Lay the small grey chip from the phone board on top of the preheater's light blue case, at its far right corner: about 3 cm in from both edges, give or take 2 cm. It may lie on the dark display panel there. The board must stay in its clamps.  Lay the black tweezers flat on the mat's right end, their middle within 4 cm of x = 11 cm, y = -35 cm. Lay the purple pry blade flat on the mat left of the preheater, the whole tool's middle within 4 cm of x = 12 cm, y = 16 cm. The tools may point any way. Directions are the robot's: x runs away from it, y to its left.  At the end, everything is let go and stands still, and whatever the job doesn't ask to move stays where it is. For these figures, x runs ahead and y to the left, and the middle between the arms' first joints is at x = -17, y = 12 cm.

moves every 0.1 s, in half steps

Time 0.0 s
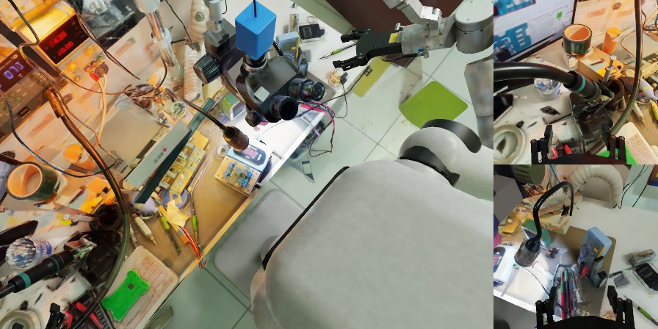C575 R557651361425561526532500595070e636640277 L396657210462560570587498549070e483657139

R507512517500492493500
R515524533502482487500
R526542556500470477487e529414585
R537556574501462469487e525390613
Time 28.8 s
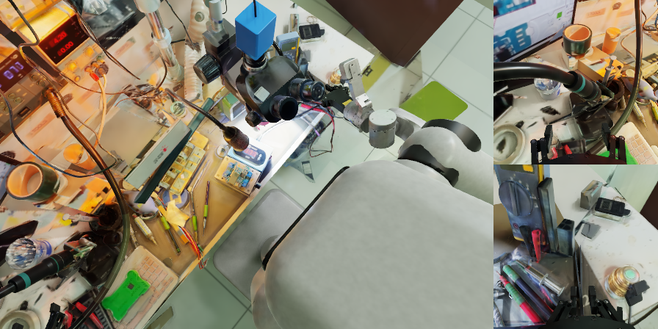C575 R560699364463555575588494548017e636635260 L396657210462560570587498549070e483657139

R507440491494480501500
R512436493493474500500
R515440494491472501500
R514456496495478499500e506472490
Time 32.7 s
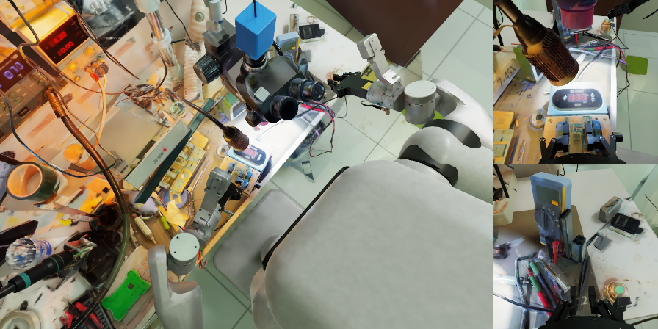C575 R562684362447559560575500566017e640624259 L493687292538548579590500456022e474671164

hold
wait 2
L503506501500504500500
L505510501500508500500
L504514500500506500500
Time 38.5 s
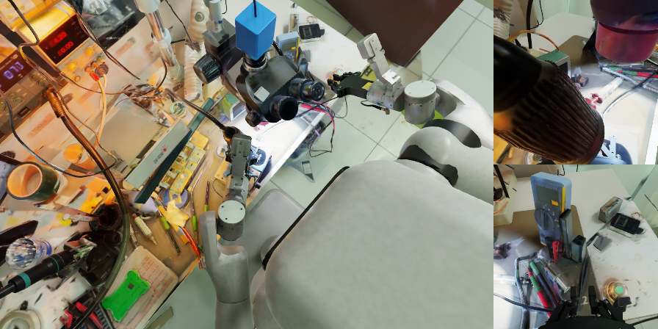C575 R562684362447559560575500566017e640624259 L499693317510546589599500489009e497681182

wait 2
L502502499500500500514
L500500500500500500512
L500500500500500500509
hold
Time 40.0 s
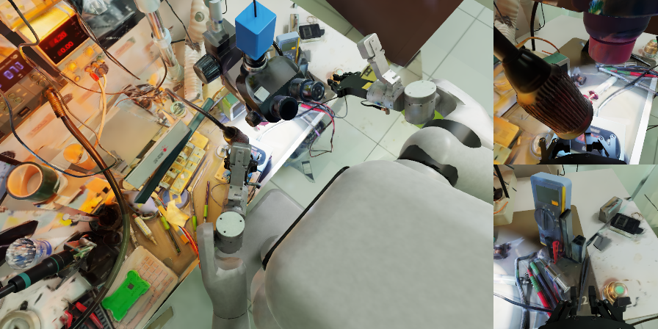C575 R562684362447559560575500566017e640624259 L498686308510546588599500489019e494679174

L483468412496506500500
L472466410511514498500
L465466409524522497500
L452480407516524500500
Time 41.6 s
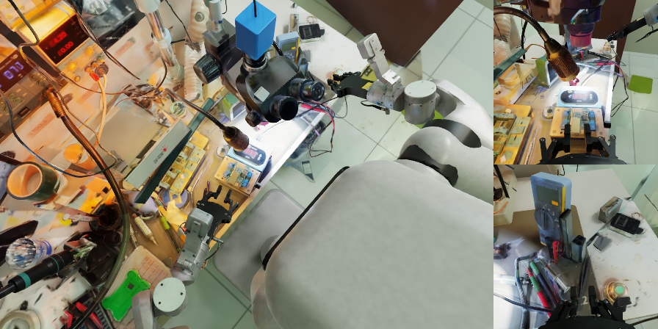C575 R562684362447559560575500566017e640624259 L487675278535534587593500463019e480660143

hold
hold
hold
hold
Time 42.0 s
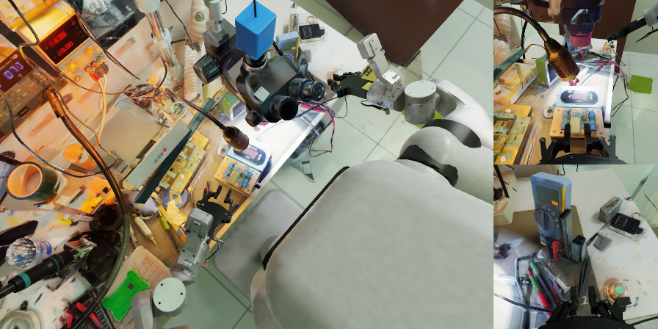C575 R562684362447559560575500566017e640624259 L487675278535534587593500463019e480660143

hold
hold
hold
hold
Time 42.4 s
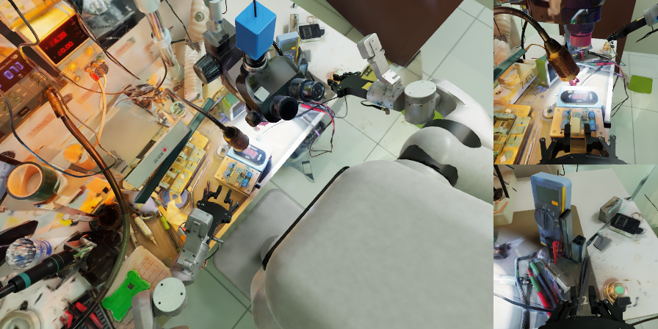C575 R562684362447559560575500566017e640624259 L487675278535534587593500463019e480660143

done
